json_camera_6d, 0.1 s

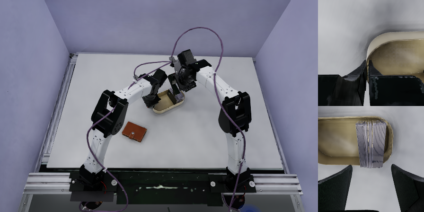R 107 -75 1052, -29 19 94, 87 -35 34, 65. L -39 1 1082, -11 24 96, 87 -44 21, 2. Camera 957, 4 -51 -86
{"right": {"position": [0.107, -0.075, 1.052], "rotation": [-0.397, -0.916, 0.061, 0.870, -0.355, 0.342], "gripper": 0.065}, "left": {"position": [-0.039, 0.001, 1.082], "rotation": [-0.477, -0.865, 0.158, 0.872, -0.442, 0.210], "gripper": 0.002}}

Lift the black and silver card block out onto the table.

{"right": {"position": [0.106, -0.078, 1.052], "rotation": [-0.399, -0.915, 0.051, 0.866, -0.358, 0.348], "gripper": 0.065}, "left": {"position": [-0.042, 0.004, 1.081], "rotation": [-0.474, -0.866, 0.158, 0.873, -0.438, 0.216], "gripper": 0.000}}
